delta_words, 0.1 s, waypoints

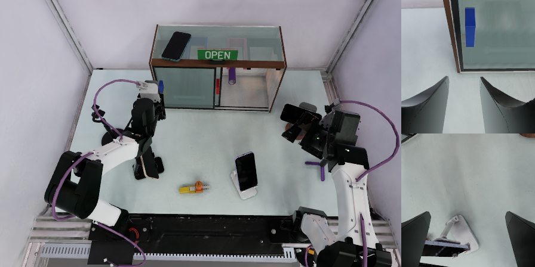R 298 762 424, -20 66 73, 84 50 -23, 86. L -180 786 602, 5 23 97, 100 0 -5, 36. Camera 955, -2 86 51, 100 2 0

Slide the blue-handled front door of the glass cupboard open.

L right 4 up 15 away 24 tipaway 3 close 1
